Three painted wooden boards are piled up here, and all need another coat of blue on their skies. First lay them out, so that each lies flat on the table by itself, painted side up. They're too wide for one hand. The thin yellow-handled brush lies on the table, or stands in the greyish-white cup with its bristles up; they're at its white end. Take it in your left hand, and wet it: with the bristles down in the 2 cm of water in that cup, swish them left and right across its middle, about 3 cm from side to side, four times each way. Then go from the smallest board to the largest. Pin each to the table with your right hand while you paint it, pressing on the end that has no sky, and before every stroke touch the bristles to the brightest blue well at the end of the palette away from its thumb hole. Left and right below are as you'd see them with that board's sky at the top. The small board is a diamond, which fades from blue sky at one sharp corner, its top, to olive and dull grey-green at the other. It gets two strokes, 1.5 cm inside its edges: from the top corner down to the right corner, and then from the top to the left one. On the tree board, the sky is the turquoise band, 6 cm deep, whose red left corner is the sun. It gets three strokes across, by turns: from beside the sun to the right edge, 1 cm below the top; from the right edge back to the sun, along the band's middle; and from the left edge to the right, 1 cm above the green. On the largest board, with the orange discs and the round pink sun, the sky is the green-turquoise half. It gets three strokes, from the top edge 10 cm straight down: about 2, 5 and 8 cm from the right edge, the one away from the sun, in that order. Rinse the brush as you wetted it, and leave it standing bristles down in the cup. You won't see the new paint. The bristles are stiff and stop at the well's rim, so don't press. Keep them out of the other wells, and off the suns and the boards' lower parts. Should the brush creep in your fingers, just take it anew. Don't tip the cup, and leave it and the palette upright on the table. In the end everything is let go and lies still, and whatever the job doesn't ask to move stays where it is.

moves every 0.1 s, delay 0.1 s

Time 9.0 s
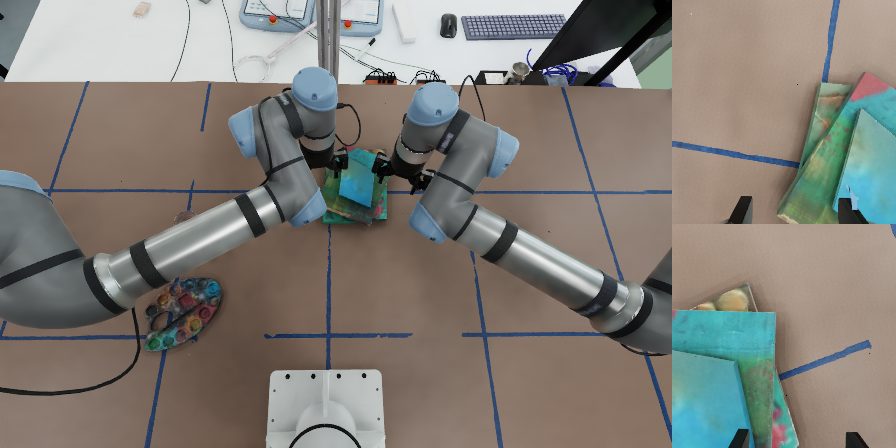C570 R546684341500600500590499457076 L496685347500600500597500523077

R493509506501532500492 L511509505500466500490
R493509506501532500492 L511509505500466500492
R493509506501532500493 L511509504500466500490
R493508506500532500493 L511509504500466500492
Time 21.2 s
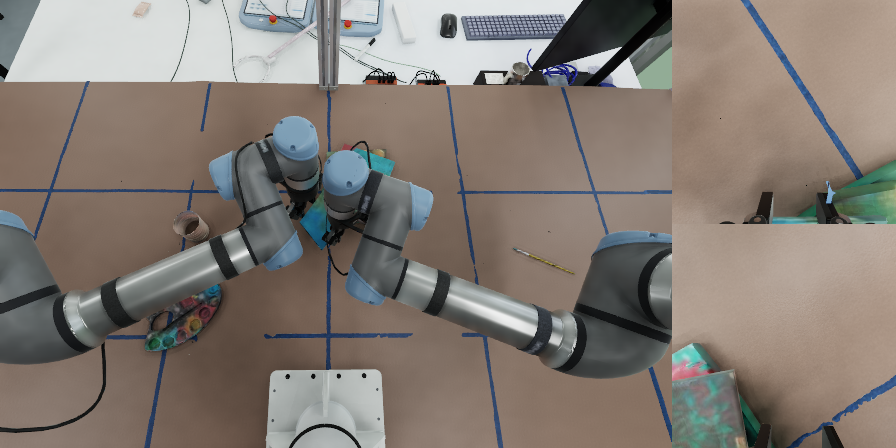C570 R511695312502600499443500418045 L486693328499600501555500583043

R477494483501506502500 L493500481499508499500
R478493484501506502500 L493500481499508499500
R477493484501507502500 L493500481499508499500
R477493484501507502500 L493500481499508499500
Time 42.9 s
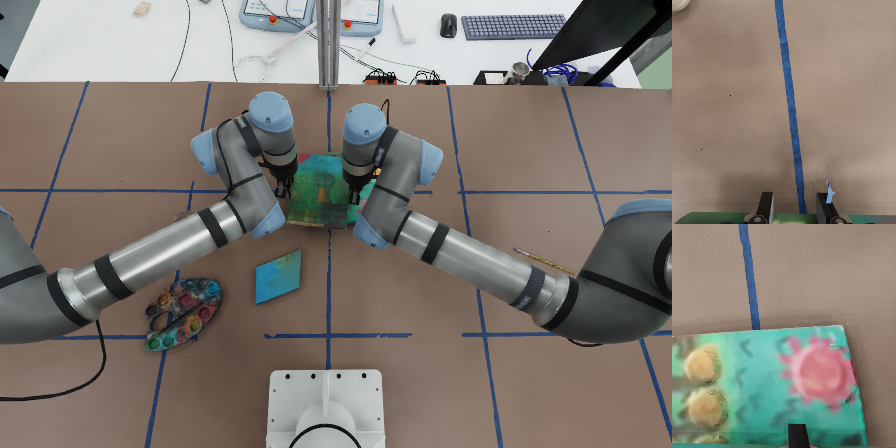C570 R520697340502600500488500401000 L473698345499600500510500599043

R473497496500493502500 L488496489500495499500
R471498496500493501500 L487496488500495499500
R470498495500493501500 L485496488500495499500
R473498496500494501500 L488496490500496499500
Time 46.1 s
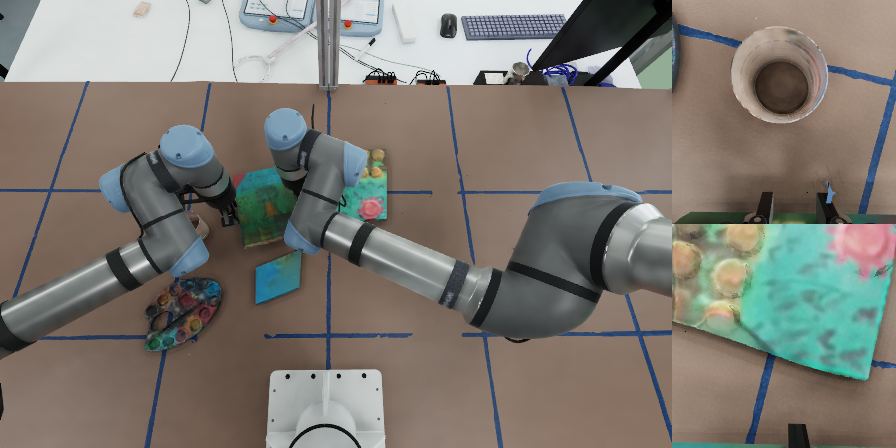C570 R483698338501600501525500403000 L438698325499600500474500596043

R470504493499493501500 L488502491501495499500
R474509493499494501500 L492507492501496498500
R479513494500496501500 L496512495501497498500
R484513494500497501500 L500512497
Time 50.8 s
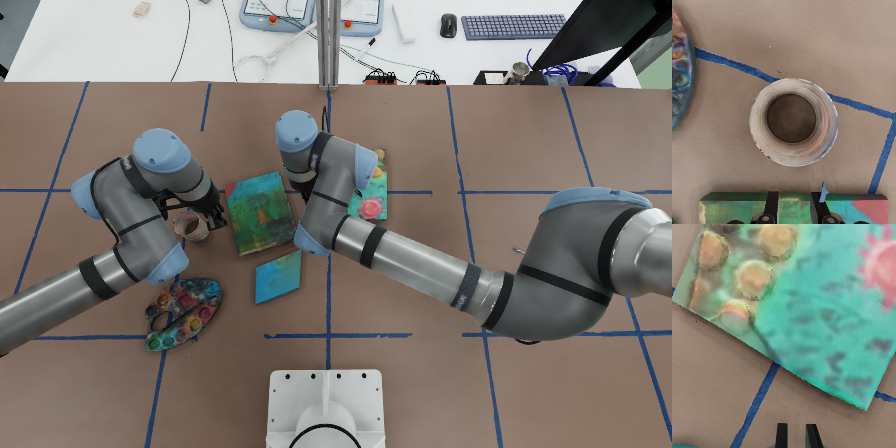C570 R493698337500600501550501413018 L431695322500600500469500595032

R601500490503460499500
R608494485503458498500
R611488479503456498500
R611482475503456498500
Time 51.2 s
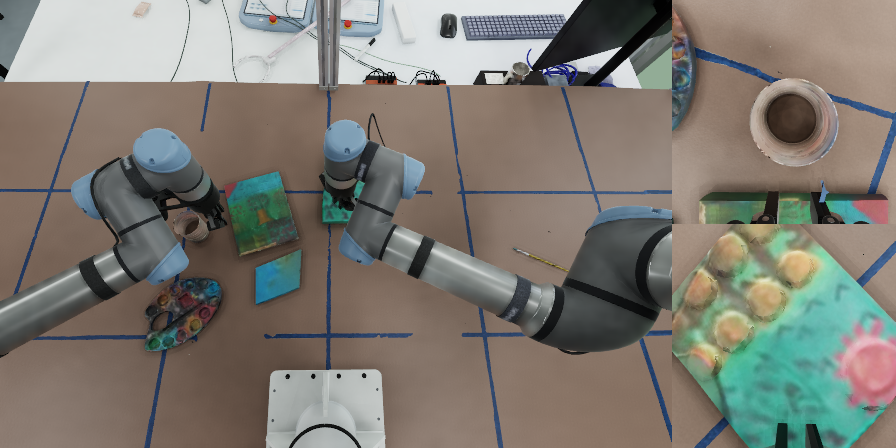C570 R517699334500600504575502434018 L431695322500600500469500595032

R609476470503457497500
R604471468503459497500
R596467466503461497500
R586466467503465497500
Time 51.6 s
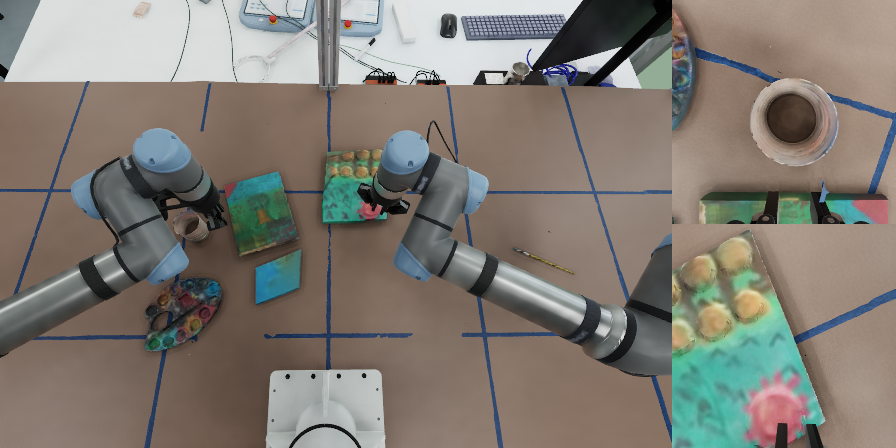C570 R542693327501600507594502465018 L431695322500600500469500595032

R573467469502470498500
R559471474502475498500
R543478481501482499500
R527485488501488499500
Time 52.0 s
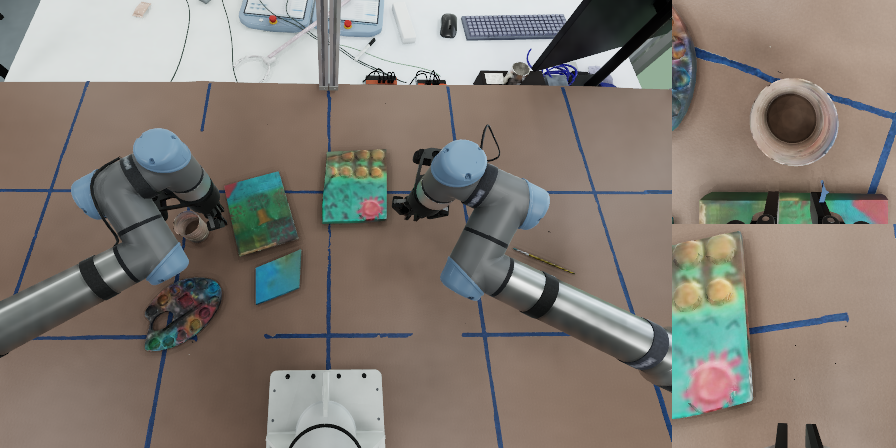C570 R559686320500600508599500489018 L431695322500600500469500595032

R516490493500494499500
R508494497500497500500
R504496499
R502498500
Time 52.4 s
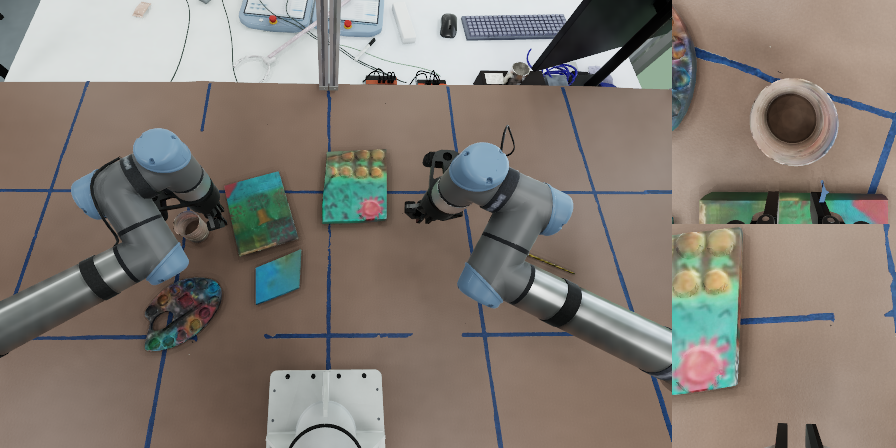C570 R563684318501600509600500494018 L431695322500600500469500595032

R501498500
hold
hold
hold
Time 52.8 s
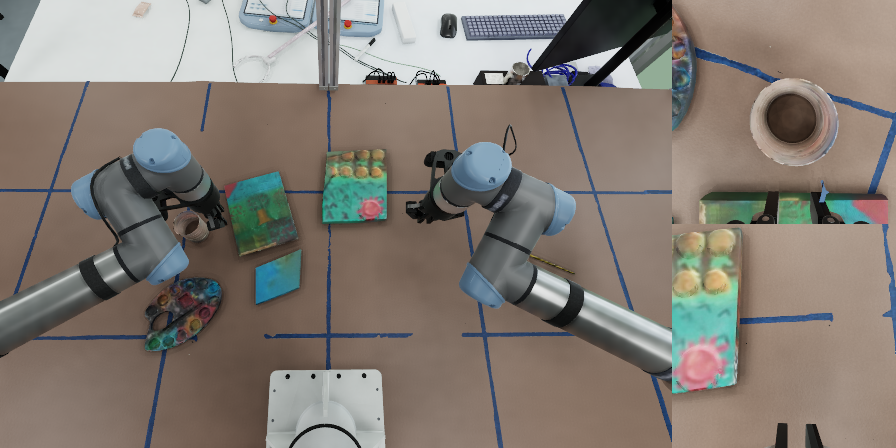C570 R563684318500600509600500495018 L431695322500600500469500595032

R502501501500499500500
R508504501500496500500
R517508502500492500500
R528513502500488500500
R541518502500483500500
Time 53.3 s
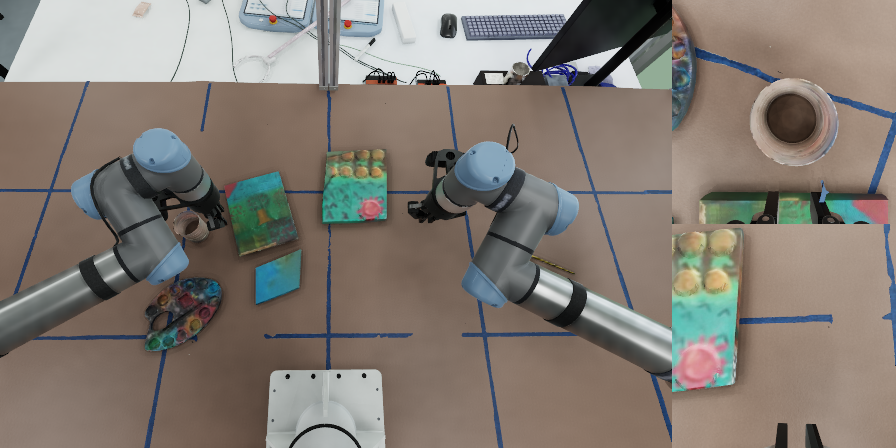C570 R565685319500600509600501499018 L431695322500600500469500595032

R553522501500478501500
R564525500500473501500
R574526497500469501500
R583526494501466501500
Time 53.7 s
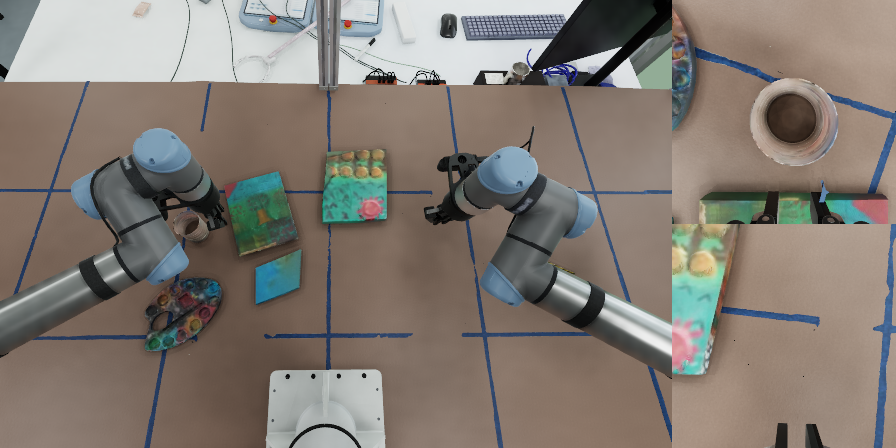C570 R578690319497600508598501518018 L431695322500600501469500595032

R590524490501463502500
R595522485502461502500
R599519480502460502500
R600516475503460502500
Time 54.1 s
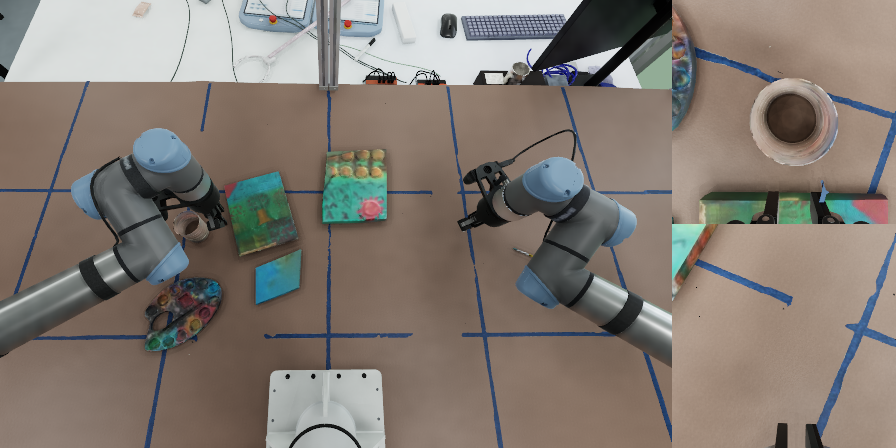C570 R600695317493599508588503547018 L431695322500600501469500595032

R599513470503461502500
R596509467503462502500
R590506464503464502500
R583503464504466502500
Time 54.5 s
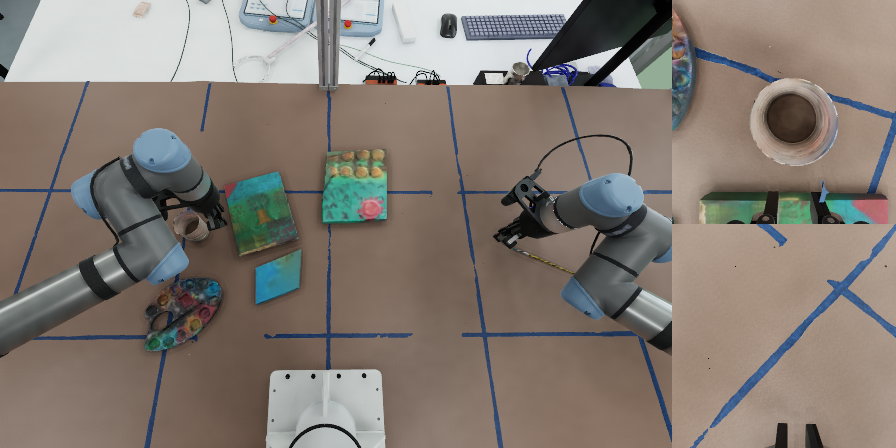C570 R623698310488599507568502573018 L431695322500600501469500595032

R574501465504470501500
R563499468504474501500
R551499472503479501500
R537499479502485501500
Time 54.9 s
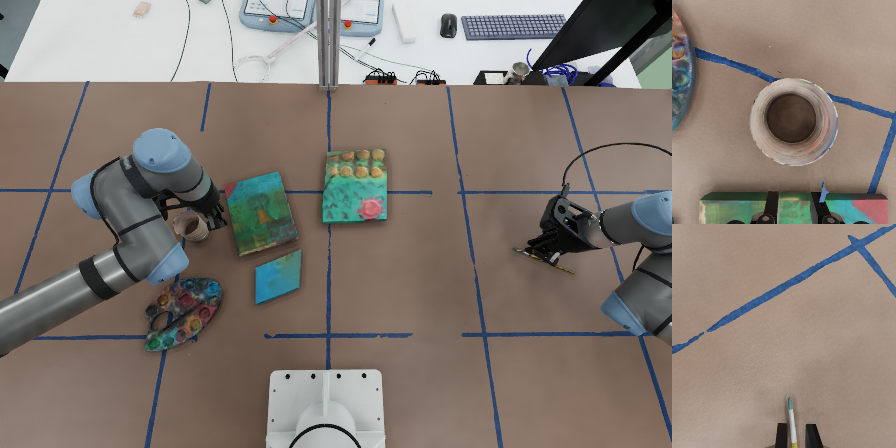C570 R640698303485599508548501588018 L431695322500600501469500595032

R524500486501490500500
R514500492500495500500
R508501495
R505501497
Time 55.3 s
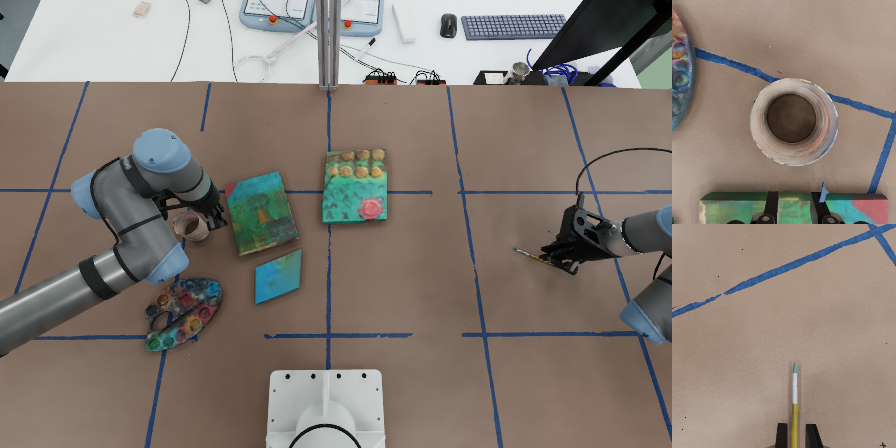C570 R646697299484598507541500591018 L431695322500600501469500595032

R503501498
R502501499
hold
hold
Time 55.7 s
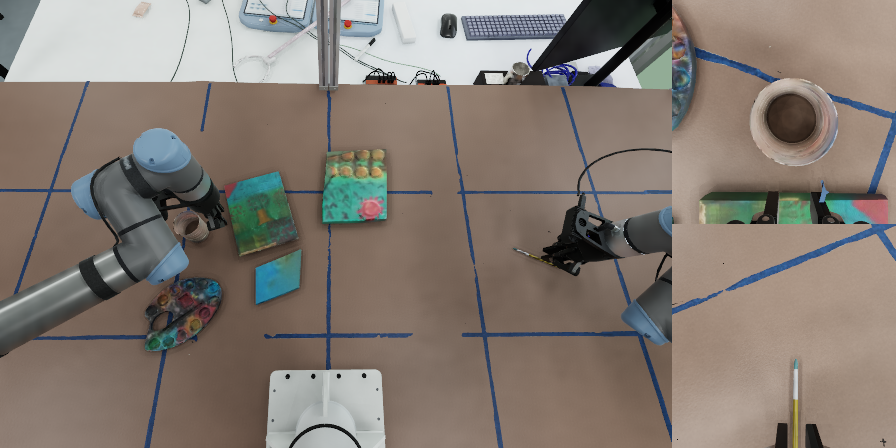C570 R646698299484599507541500591018 L431695322500600501469500595032

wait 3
R500504500
R500508501
R500511501
R498512501
R498510501
R498509501501501500500
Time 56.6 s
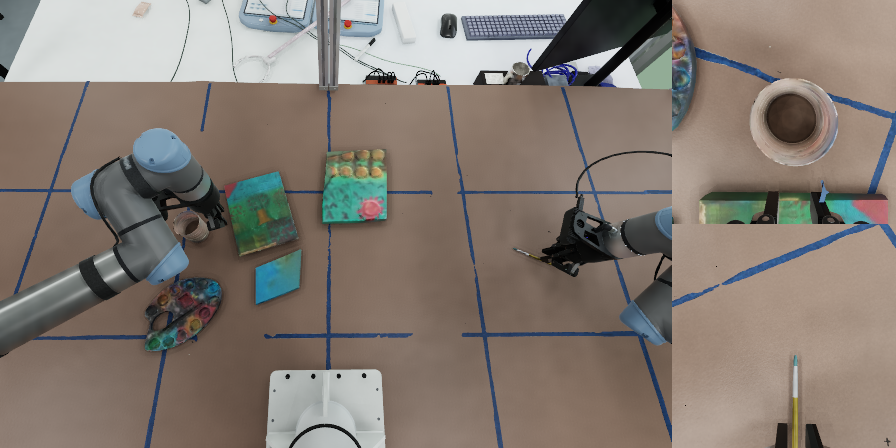C570 R647700299485599507541500591018 L431695322500600501469500595032

R498509501
R498509501
R498508501
R498508501
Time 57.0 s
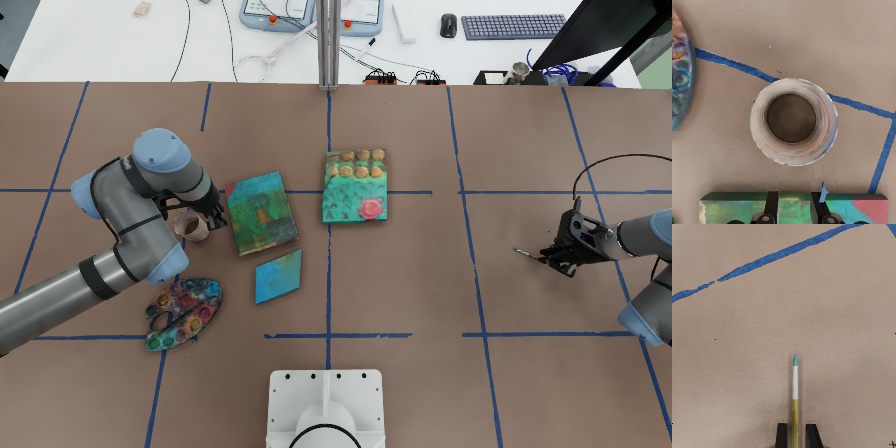C570 R647702299485599507542500591018 L431695322500600501469500595032

R498507501
R498507501
R498505501
R498505501
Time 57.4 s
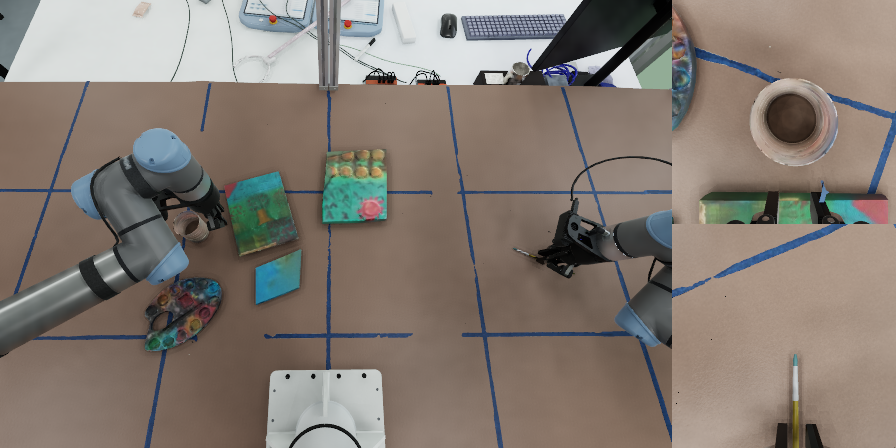C570 R647704299485599507542500591018 L431695322500600501469500595032

R498504501
R498504501
R498504501
R498504501
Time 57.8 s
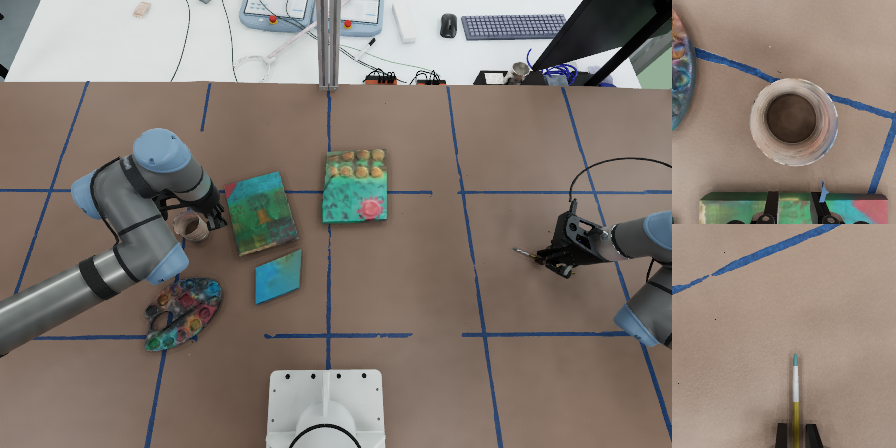C570 R647705299485599507542500591018 L431695322500600501469500595032

R498503501
R499503501
R499503500
R499502500
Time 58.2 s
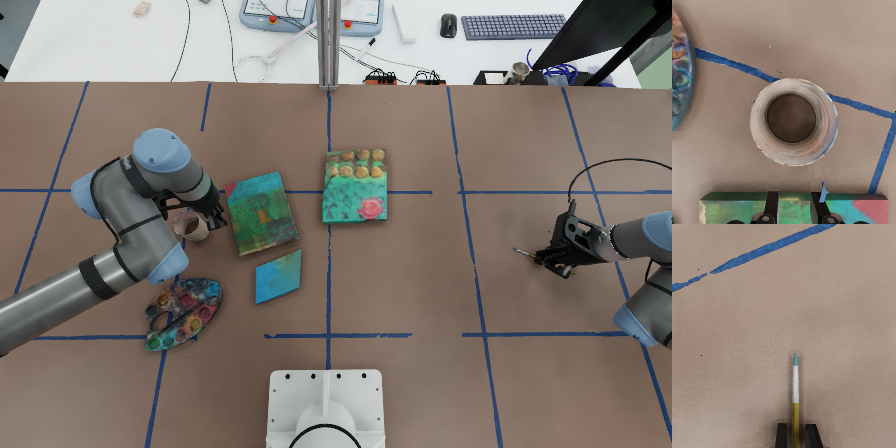C570 R647706299485599507542500591018 L431695322500600501469500595032

R499502500
R499502500
R500503499
R500504499
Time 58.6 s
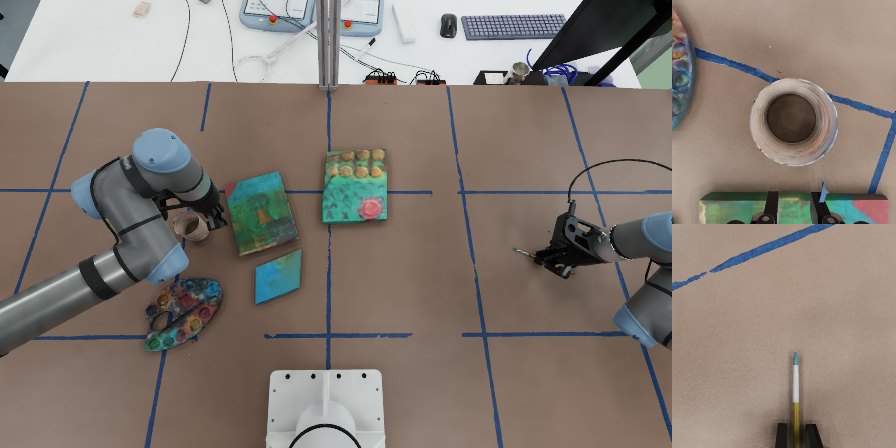C570 R647706299484598508542500591018 L431695322500600501469500595032

R500504499
R501504499
R501504499
R500504499
R501504499
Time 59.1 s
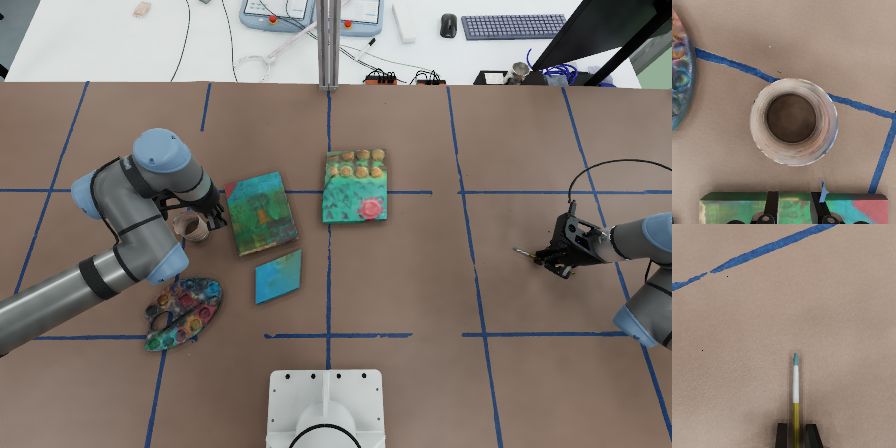C570 R647706299484598508542500591018 L431695322500600501469500595032

R500500500
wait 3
R500498500
R500497501
R500497501
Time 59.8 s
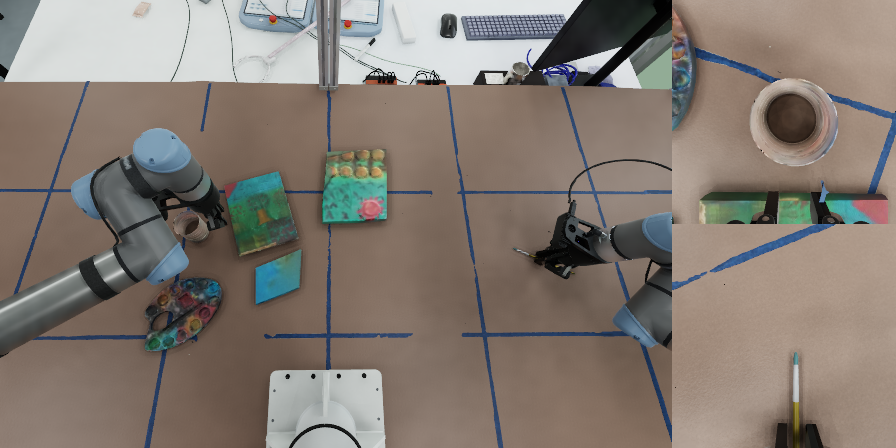C570 R647706299485599508542500591018 L431695322500600501469500595032

R499497501
R499498501
hold
hold
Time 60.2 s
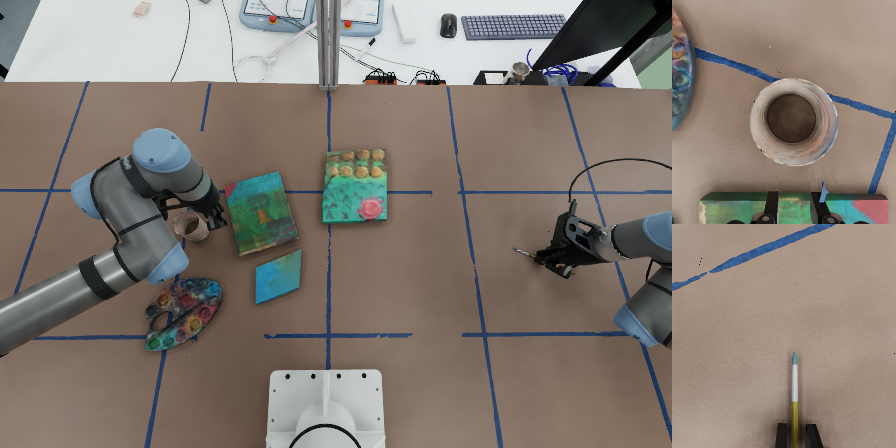C570 R647706299485599508542500591018 L431695322500600501469500595032

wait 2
R500501499
R500502498
R500502498
R500502498
R501502499500500500482
R501502499500500500482
R501501500500500500482
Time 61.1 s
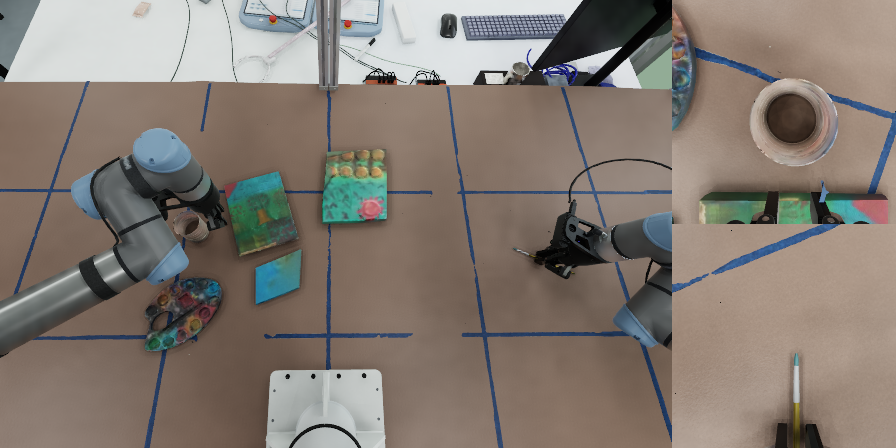C570 R647706299484598508542500591017 L431695322500600501469500595032

hold
R500500500500500500495
R500500500500500500495
R500500500500500500495
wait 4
R500496500
R500492500
R500486500
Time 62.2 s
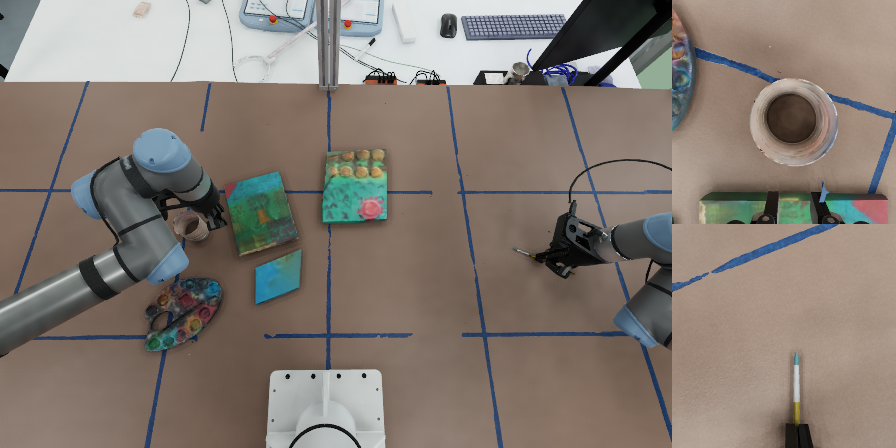C570 R647706299484598508542500591004 L431695322500600501469500595032

R500480500
R499477500
R499475500
R499474500
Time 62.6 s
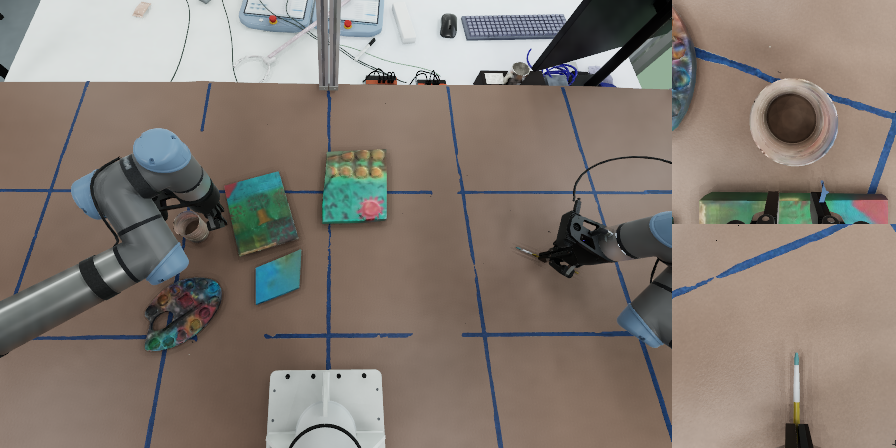C570 R647702299484598508542500591004 L431695322500600501469500595032

R499474501
R499479501
R499485501
R499491500
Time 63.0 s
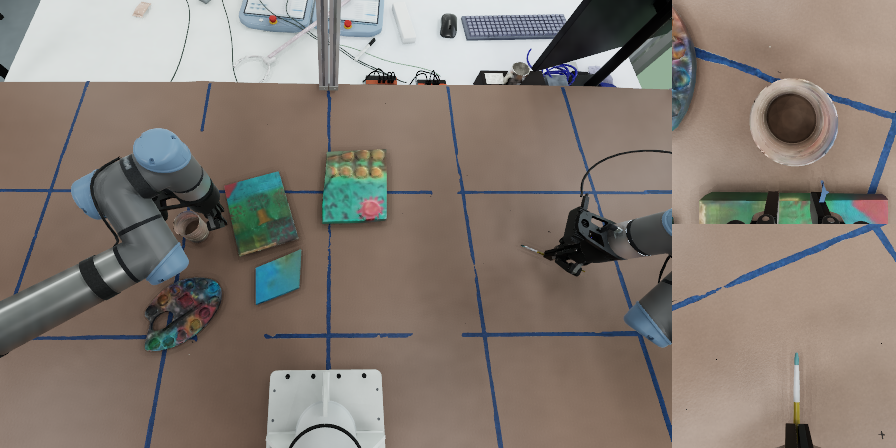C570 R647697299484598508542500591004 L431695322500600501469500595032

R499494500
R500497500
R500498500
hold
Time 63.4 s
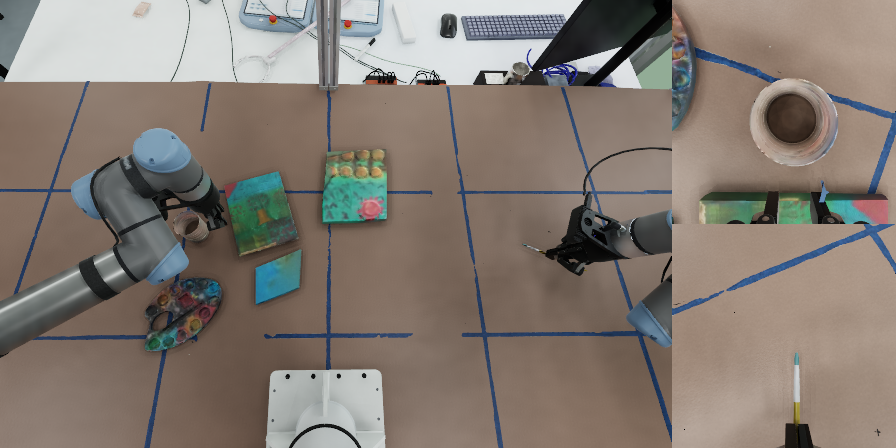C570 R647695299484598508542500591004 L431695322500600501469500595032

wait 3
R497501501500501500495
R490503505498504500495
R479506510496508501495
R465509516493513501495
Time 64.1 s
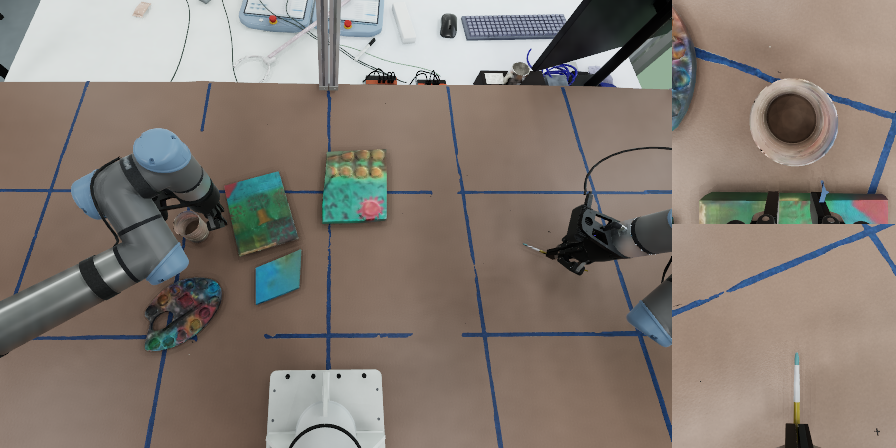C570 R646695299484598507544500590004 L431695322500600501469500595032

R450511521490519501495
R434512525487525501495
R420511527485530500495
R406509529483534499495
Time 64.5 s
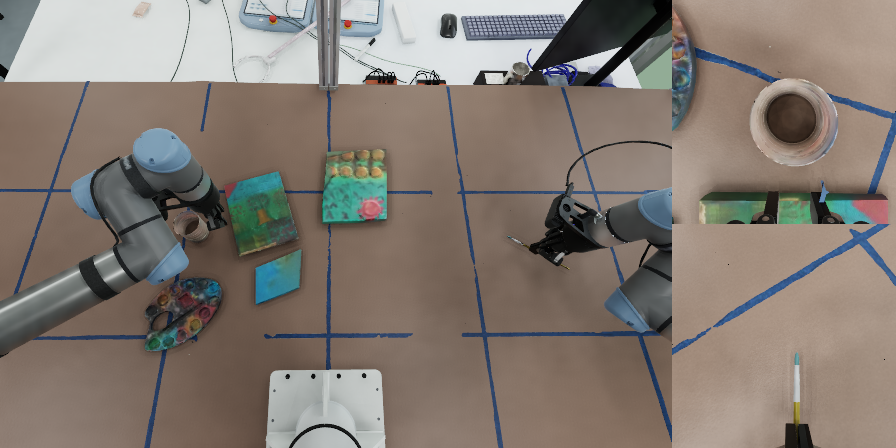C570 R634698304484599501558508581004 L431695322500600501469500595032

R394505528481538498495
R383500526479540497495
R375494522478543496495
R369487518477544494495
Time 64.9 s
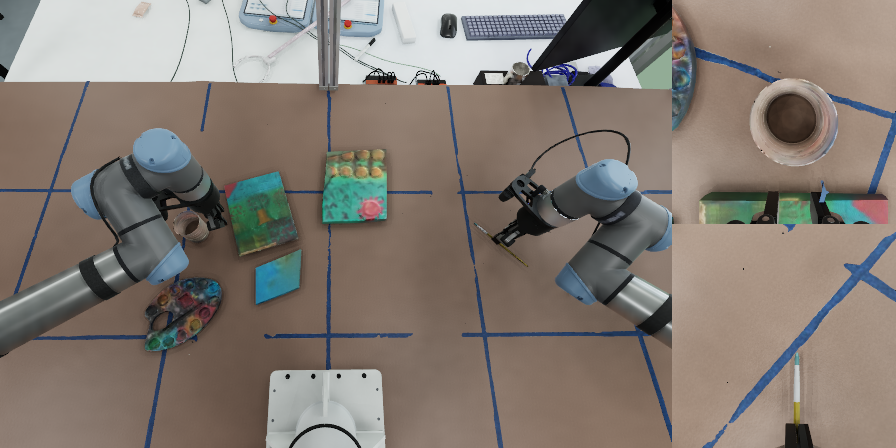C570 R612699310484598492578517561004 L431695322500600501469500595032

R398487511483534495495
R396482507483534493495
R395476503482534492495
R387469499481536490495
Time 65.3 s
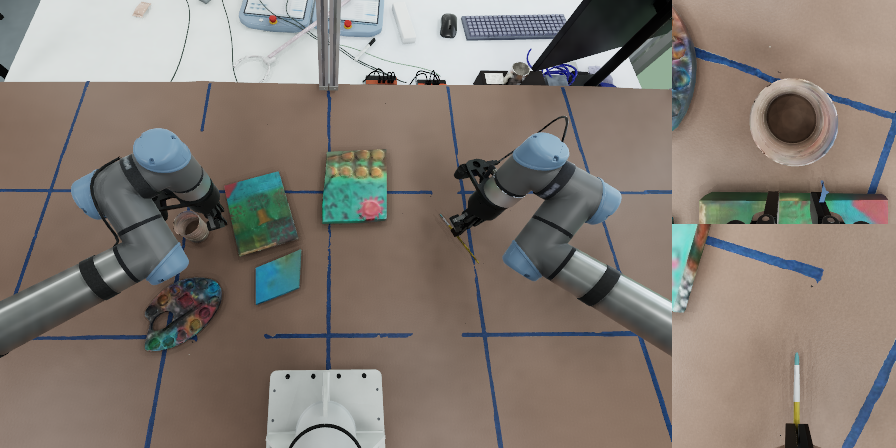C570 R585696314485597481593521530004 L431695322500600501469500595032

R382463495480538489495
R384458490481537488495
R392456487482535488495
R403457485484531489495
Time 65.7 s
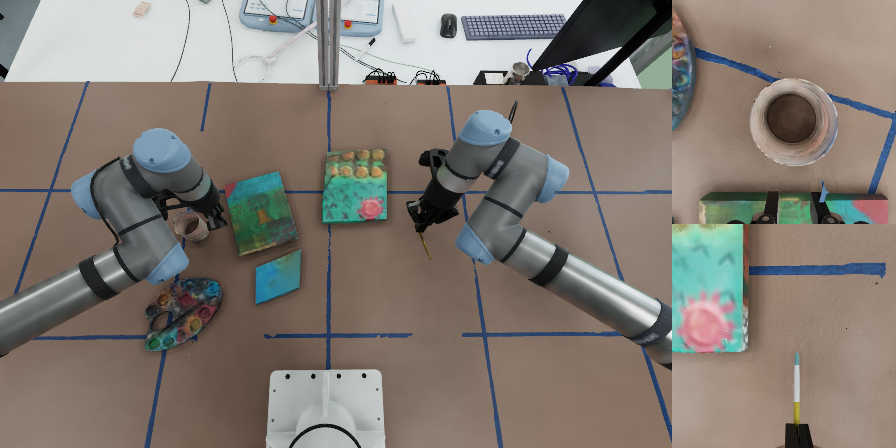C570 R554686313485594469599513493004 L431695322500600501469500595032

R417460484486527490495
R433466486489521491495
R451474488492516493495
R468483492495510496495
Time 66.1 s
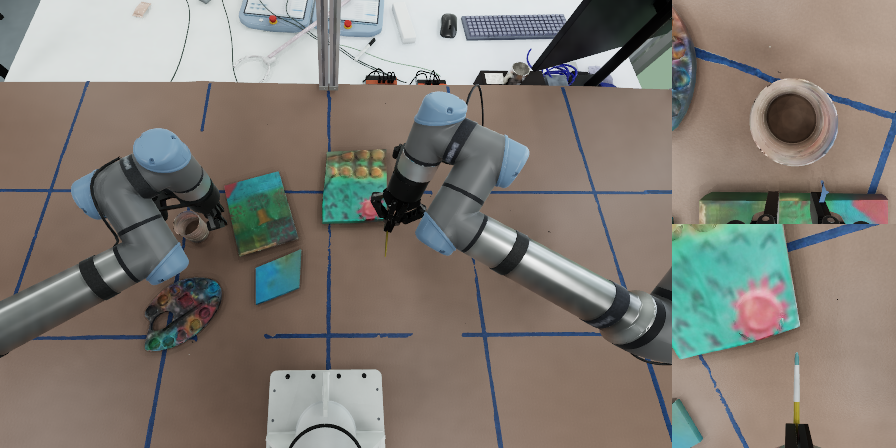C570 R537678310486592463596504473004 L431695322500600501469500595032

R481490495497506498495
R489495497498503499495
R494498498
R496499498
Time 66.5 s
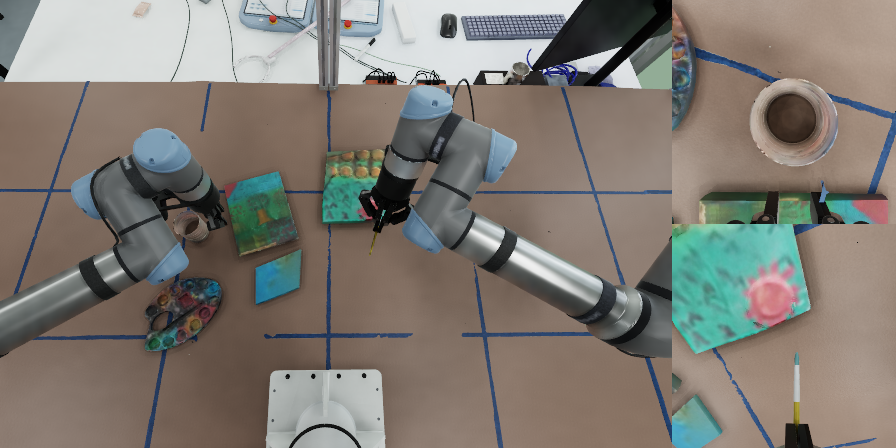C570 R532675308485591460594500466004 L431695322500600501469500595032

R497500499
R498500499
hold
hold
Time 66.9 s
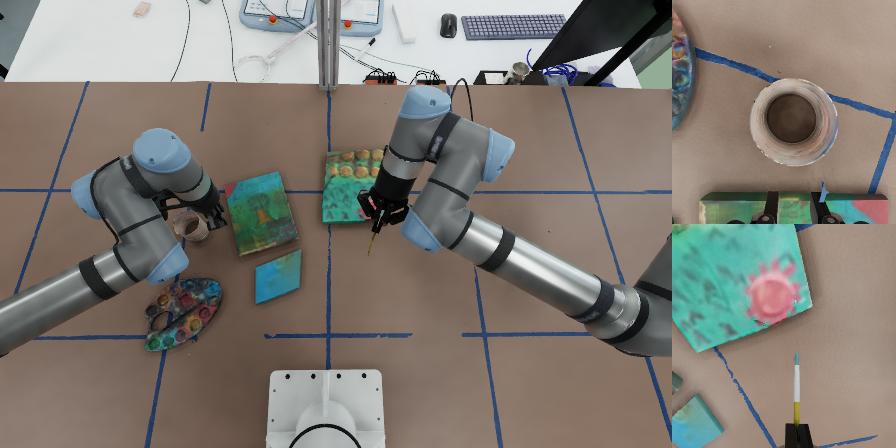C570 R531675308486591460594500466004 L431695322500600501469500595032

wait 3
L504500499501503500500
L515499498503509499500
L534498495507518498500
L558495491512529496500
L581490486517540494500
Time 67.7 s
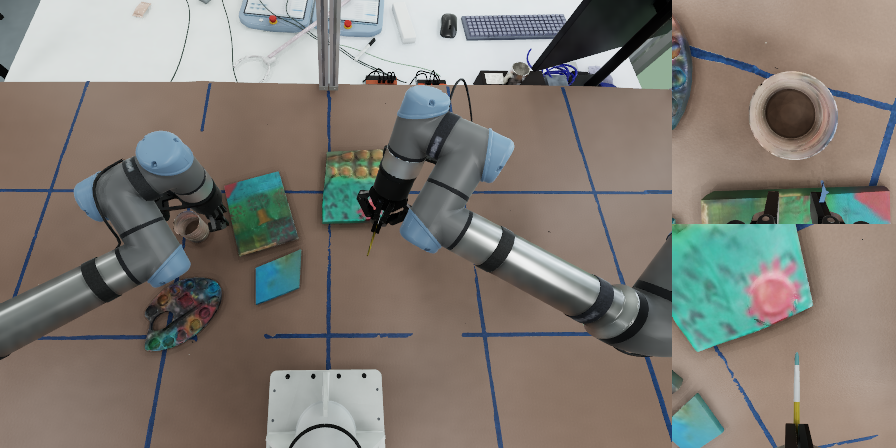C570 R531675308486590460594500466004 L436695322501600504477496597032

L603483480522549493500
L620473473527555491500
L598476476522544493500
L605467470525545492500
